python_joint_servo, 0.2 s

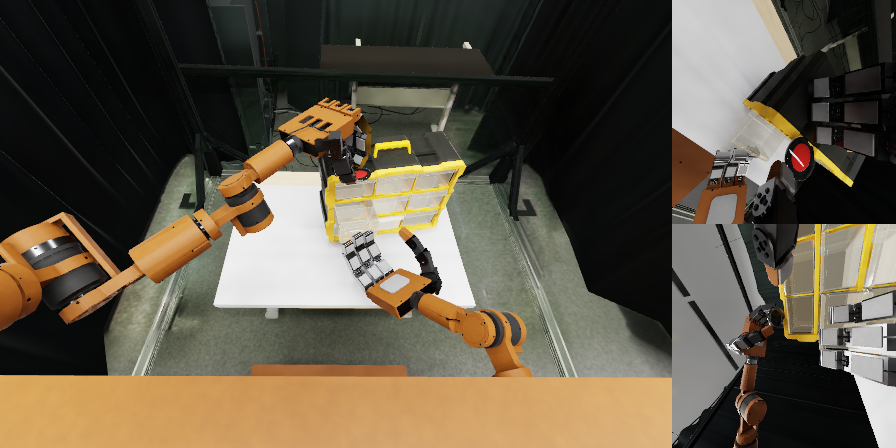R joints 91 -89 -99 -89 26 47 144, 507 -150 235, 59 20 78, -6 -95 29, 75, tips -133 -43 139, -187 -134 119, -155 -158 126, -128 -183 116. L joints -133 -88 -37 66 -153 6 -70, 630 -46 341, -26 -16 -95, 96 5 -27, 50, tips -133 55 132, -153 124 127, -119 141 121, -92 164 112. Torso joints 622. Camera 86 -1 857, 59 -2 -80, 0 -100 2
right.servo_j([1.581, -1.562, -1.726, -1.551, 0.448, 0.826, 2.509])
right.gripper.move(0.075)
right.move_thumb(-0.133, -0.043, 0.139)
right.move_index(-0.187, -0.134, 0.119)
right.move_middle(-0.155, -0.158, 0.126)
right.move_ring(-0.128, -0.183, 0.116)
left.servo_j([-2.318, -1.534, -0.639, 1.154, -2.669, 0.097, -1.218])
left.gripper.move(0.050)
left.move_thumb(-0.133, 0.055, 0.132)
left.move_index(-0.153, 0.124, 0.127)
left.move_middle(-0.119, 0.141, 0.121)
left.move_ring(-0.092, 0.164, 0.112)
torso.move(0.622)

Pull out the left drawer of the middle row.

right.servo_j([1.513, -1.550, -1.724, -1.594, 0.469, 0.797, 2.501])
right.gripper.move(0.074)
right.move_index(-0.186, -0.133, 0.120)
right.move_middle(-0.155, -0.159, 0.126)
right.move_ring(-0.129, -0.184, 0.116)
left.servo_j([-2.348, -1.518, -0.604, 1.146, -2.698, 0.108, -1.237])
left.gripper.move(0.049)
left.move_thumb(-0.133, 0.056, 0.132)
left.move_middle(-0.118, 0.140, 0.121)
left.move_ring(-0.092, 0.163, 0.111)
